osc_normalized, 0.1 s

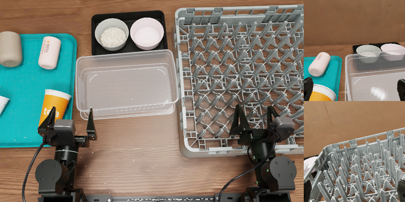R 246 -248 188, 100 3 -7, 2 -97 -25, 93. L 246 246 191, 100 -2 -6, -3 -100 -7, 93. Camera 33 34 904, 32 0 -95, -1 -100 0

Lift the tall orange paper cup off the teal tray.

[0.000, 0.000, 0.000, 0.000, 0.000, 0.000, -1.00, 0.001, 0.018, 0.018, 0.013, 0.051, -0.016, -1.00]
